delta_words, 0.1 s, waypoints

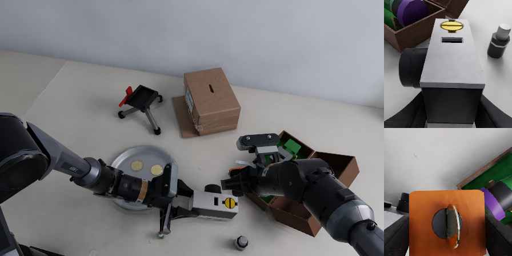R 127 549 263, -20 89 40, 97 13 19, 66. L 4 639 239, 87 49 -4, -5 0 -100, 42. Camera 688, 0 80 60, 100 0 0

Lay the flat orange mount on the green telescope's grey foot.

R right 37 up 9 away 20 ccw 10 tipright 2 close 6 L right 0 tipaway 0 close 42
